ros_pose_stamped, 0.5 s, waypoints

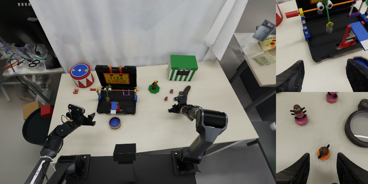R 341 -325 41, 61 10 -79, 16 -99 0, 37. L 245 233 194, 71 -29 -64, -37 -93 0, 60. Camera -112 -33 950, 54 -3 -84, -5 -100 0
right_pose: {position: {x: 0.3412, y: -0.3246, z: 0.0413}, orientation: {x: -0.942, y: -0.078, z: -0.326, w: 0.025}}
right_gripper: {position: 0.0371}
left_pose: {position: {x: 0.2447, y: 0.2326, z: 0.1938}, orientation: {x: 0.890, y: -0.170, z: 0.416, w: 0.082}}
left_gripper: {position: 0.0602}

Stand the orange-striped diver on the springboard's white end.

right_pose: {position: {x: 0.3603, y: -0.3224, z: 0.0261}, orientation: {x: -0.937, y: -0.080, z: -0.339, w: 0.032}}
right_gripper: {position: 0.0362}
left_pose: {position: {x: 0.2446, y: 0.2327, z: 0.1937}, orientation: {x: 0.890, y: -0.169, z: 0.415, w: 0.082}}
left_gripper: {position: 0.0612}
